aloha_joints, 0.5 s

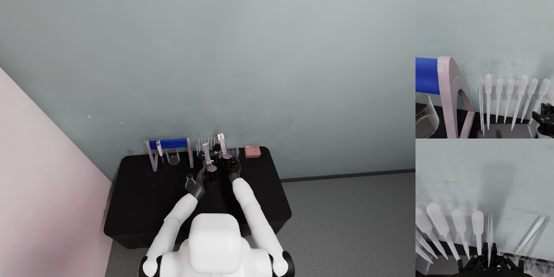R joints 65 -5 -31 -17 26 14 -2, 787 -63 149, 88 20 -43, 22 -97 0, 5. L joints -49 -5 45 -59 -51 21 62, 681 48 178, 87 24 -43, 27 -96 0, 21. Camera -70 22 1251, 64 -1 -77, -3 -100 -1
[-0.850, -0.091, 0.783, -1.023, -0.897, 0.360, 1.080, 0.30, 1.135, -0.088, -0.533, -0.293, 0.458, 0.243, -0.033, 0.07]

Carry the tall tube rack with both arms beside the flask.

[-0.893, -0.122, 0.777, -0.892, -0.889, 0.298, 1.053, 0.29, 1.134, -0.087, -0.533, -0.295, 0.458, 0.245, -0.034, 0.00]
